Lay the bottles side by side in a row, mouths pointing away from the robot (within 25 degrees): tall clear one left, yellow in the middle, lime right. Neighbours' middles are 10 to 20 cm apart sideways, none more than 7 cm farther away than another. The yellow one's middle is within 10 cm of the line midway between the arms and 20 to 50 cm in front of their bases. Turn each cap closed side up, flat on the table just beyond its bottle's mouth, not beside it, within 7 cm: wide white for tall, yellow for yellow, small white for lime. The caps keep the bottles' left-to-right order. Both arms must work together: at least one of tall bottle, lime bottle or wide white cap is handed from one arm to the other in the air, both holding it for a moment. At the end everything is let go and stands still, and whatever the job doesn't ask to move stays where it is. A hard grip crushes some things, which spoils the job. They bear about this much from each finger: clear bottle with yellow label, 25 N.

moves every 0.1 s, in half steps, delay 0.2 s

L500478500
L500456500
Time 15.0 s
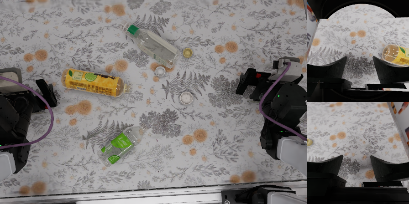C580 R584685305508544590599503490095 L414686296489546588599499513095

L500414502
L500374510
L514346505502506502500
L529348485492512504500
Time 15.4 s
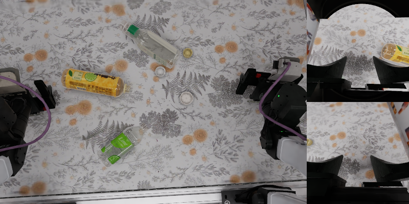C580 R584685305508544590599503490095 L414678296489546588599499513095

L575402446476530509500
L612456413461546514500
L636506391449558518500
L636520385447560521500
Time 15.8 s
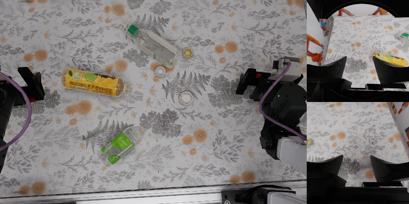C580 R584685305508544590599503490095 L424655294498546589600502501095

L632512386453560524500
L630500388459560524500
L624494390463558524500
L617492396463556524500
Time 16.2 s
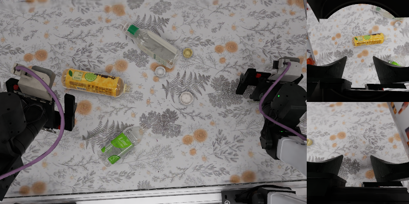C580 R584685305508544590599503490095 L446659279521565573595506468095

L613500397461556526500
L611506397461554526500
L593530410467544522500
L574554424471536519500
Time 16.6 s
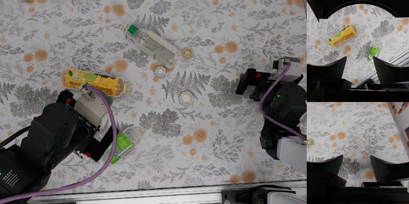C580 R584685305508544590599503490095 L472658261536581546573506432095

L536572452479518513500
L515574475488508505500
L505550486494502500500
L508524494
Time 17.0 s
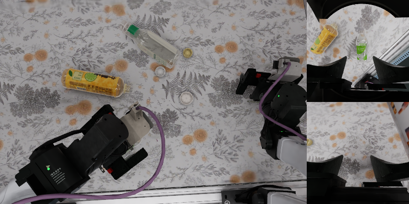C580 R584685305508544590599503490095 L481667253534588532562505422095

L518502503500500492500
L516498503500500492500
L512500499
L510502496
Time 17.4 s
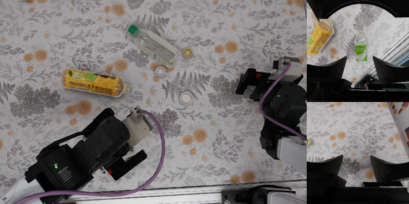C580 R584685305508544590599503490095 L480671253533589531562505421094

L508502496
L504504496
L502504496
L500502496
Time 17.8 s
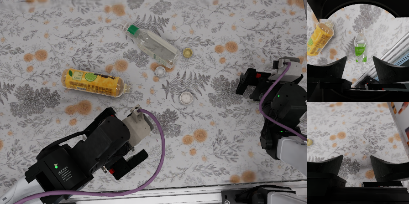C580 R584685305508544590599503490095 L481671253535588531562503421094

hold
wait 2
L498524496494500508500
L496546492487498513500
L496574490479496521500
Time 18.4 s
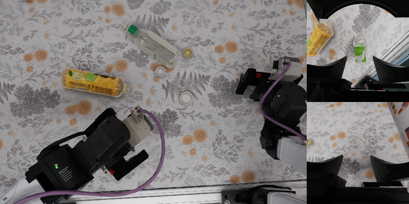C580 R584685305508544590599503490095 L482672252535589530562502421094

L496584492477496525500
L496576496479498523500
L500560500483498519500
L506534506489500511500
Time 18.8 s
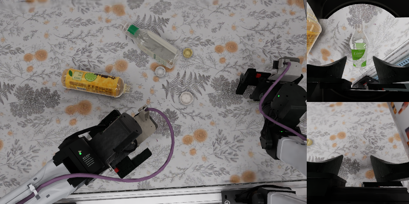C580 R584685305508544590599503490095 L480686250521596518562501422094

L511518513494500508500
L515500515500500502494
L513490515502500498494
L509486512502500498488
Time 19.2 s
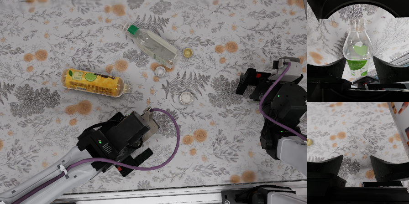C580 R584685305508544590599503490095 L479693249514598511562500422093

L509486512502500498488
L509486510502500498488
L509486510502500498488
L506488508502500500488
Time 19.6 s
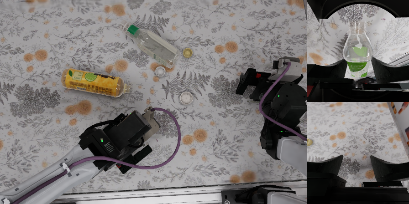C580 R584685305508544590599503490095 L480693249514598512562500422078

L500494504500500502488
L494498498498500504488
L492500496498500504488
L492502496498500504488
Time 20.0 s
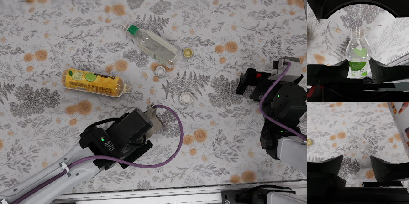C580 R584685305508544590599503490095 L482691251517598514562500422058

L492502496498500504488
L492502496498500504494
L492502496498500504494
L492482498504500496494
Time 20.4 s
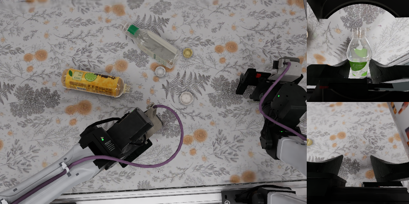C580 R584685305508544590599503490095 L482691251517598513562500422056

L494462498508500490504
L496414500523500475500
L498370502536500460500
L498394500530500465500
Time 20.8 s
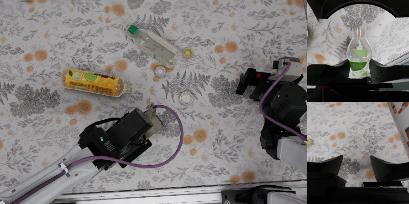C580 R584685305508544590599503490095 L482689251518597514563500422056

L498440500519500481500
L496496496
L494514494
L496512496
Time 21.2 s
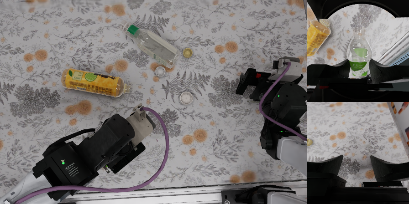C580 R584685305508544590599503490095 L482673252533590528563501422056

L496510496
L498508498
hold
L506496506504500496500
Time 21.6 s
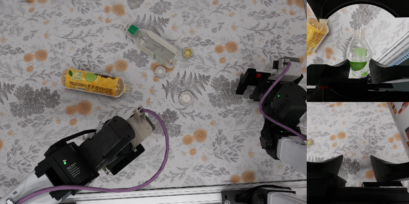C580 R584685305508544590599503490095 L481675250531592525562501422056

L508492508504500494500
L508492508504500494500
L508492508504500496500
L504494506
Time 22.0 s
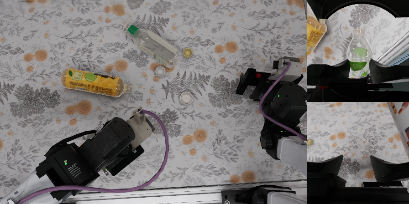C580 R584685305508544590599503490095 L481675250531591526562501422056

L502494504
L502496504
L500496502
L500496502
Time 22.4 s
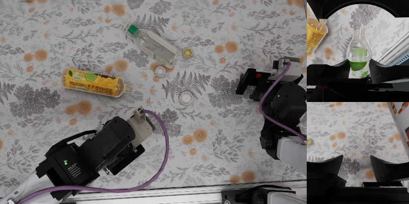C580 R584685305508544590599503490095 L481675250532591526562501422056

L516492509498486500500
L533488516494472500500
L567494531488446499500
L592508541480424501500
L610528547472400505500
